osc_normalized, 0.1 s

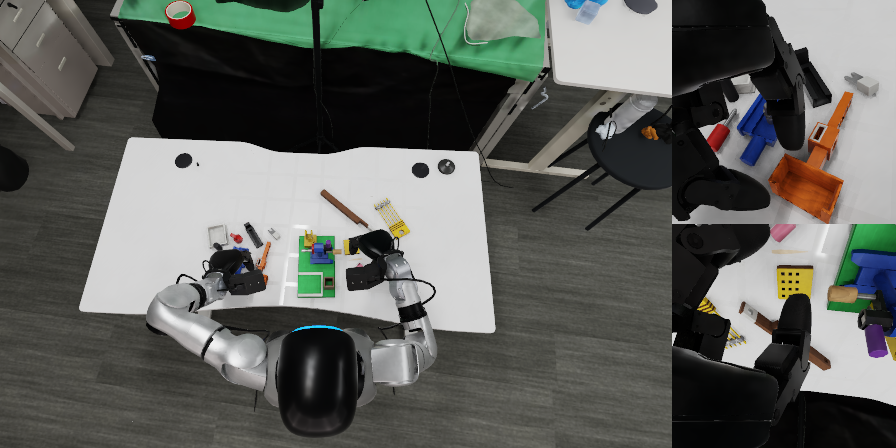R 268 -98 102, -9 26 -96, 82 57 7, 41, tips 2 60 135, 0 111 130, -42 45 65. L 240 219 56, -17 -17 -97, -97 22 13, 33, tips 13 -64 127, 12 -105 132, -36 -43 61. Camera -3 -33 1091, 36 0 -93, -2 -100 0

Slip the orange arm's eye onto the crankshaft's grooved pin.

[0.000, 0.000, 0.000, 0.000, 0.000, 0.000, 0.05, 0.000, 0.000, 0.000, 0.000, 0.000, 0.000, 0.000, 0.000, 0.000, -0.004, 0.005, -0.056, -0.061, 0.024, 0.002, 0.18, -0.001, 0.006, 0.001, -0.001, -0.006, 0.001, 0.000, 0.000, 0.000]
